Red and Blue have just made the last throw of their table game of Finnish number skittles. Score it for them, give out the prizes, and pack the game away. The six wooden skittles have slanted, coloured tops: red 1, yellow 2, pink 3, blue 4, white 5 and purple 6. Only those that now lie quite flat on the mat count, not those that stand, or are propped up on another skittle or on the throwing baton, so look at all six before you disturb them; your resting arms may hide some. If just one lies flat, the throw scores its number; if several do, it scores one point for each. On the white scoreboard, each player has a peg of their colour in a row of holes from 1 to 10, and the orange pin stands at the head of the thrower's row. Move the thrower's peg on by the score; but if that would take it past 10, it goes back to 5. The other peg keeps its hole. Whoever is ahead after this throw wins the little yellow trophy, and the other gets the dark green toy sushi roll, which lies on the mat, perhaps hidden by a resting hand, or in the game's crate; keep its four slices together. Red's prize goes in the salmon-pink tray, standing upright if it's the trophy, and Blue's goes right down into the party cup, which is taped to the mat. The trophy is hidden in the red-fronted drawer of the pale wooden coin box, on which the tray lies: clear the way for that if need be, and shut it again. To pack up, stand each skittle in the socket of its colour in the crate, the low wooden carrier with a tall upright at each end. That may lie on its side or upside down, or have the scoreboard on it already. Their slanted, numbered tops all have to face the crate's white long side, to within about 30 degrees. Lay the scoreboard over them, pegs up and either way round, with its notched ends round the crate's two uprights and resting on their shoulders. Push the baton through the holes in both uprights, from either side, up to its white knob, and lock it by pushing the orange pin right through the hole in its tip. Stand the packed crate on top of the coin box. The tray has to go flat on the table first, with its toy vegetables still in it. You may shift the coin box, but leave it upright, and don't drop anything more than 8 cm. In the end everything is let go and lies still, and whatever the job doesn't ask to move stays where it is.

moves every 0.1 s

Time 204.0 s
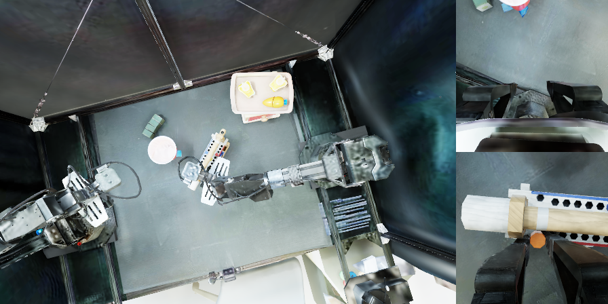C584 R480720251458590514537503593012 L410688237508599506438500579039

R503488499
R502488499
R500490499
R500492500
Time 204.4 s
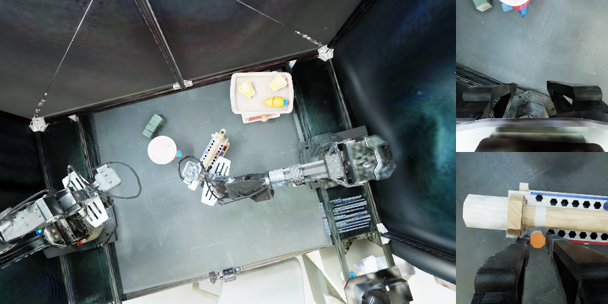C584 R481719251458590514538503593012 L410688237508599506438500579039

R500493500
R500493500
R500493500
R500495499
R500497500
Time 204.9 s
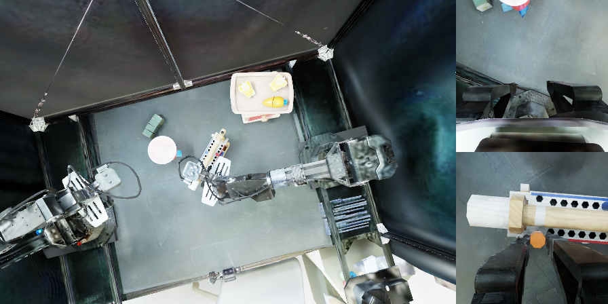C584 R481717251457589514538504593012 L410688237508599506438500579039

hold
hold
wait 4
R509496496
R517491491
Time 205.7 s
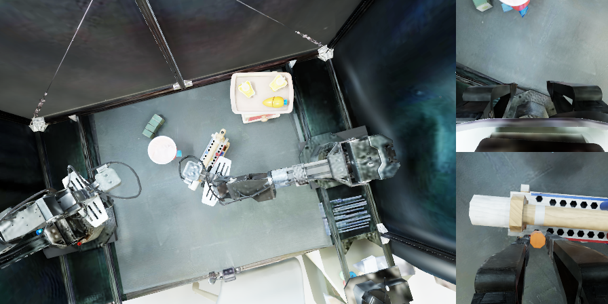C584 R481715250456589514538504593012 L410688237508599506438500579039

R522484488500501500490
R524481487500502499490
R522481498500512500490
R520485508500522501490
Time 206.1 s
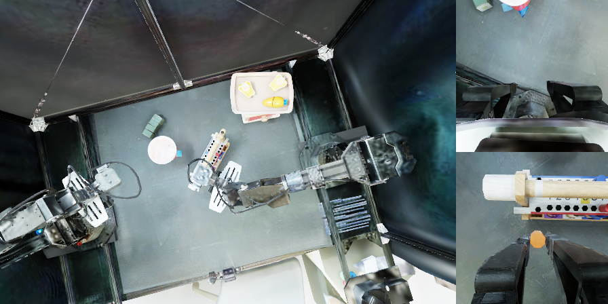C584 R488707248456588516546507588012 L410688237508599506438500579039

R517488521500531502490
R516489530501535503490
R513490537501537504490
R511490541501538504490
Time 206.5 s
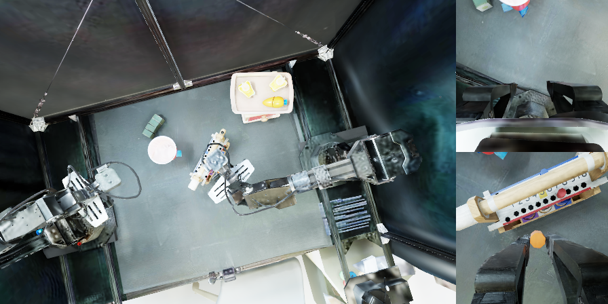C584 R493703257463587533579511561012 L410688237508599506438500579039

R509491544500538504490
R509492547501539504490
R508496548501539504490
R508500547501539503490
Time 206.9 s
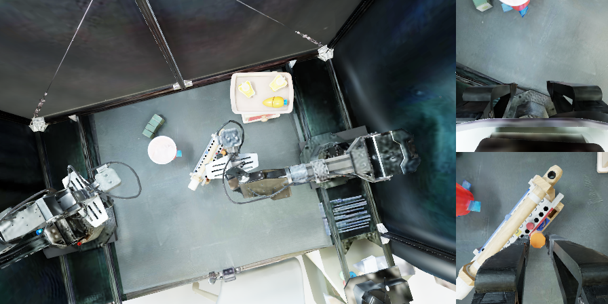C584 R496699271476586546597518517012 L410688237508599506438500579039

R506505543501537502490
R505508539500535502490
R503512531500529502490
R502514525500525501490
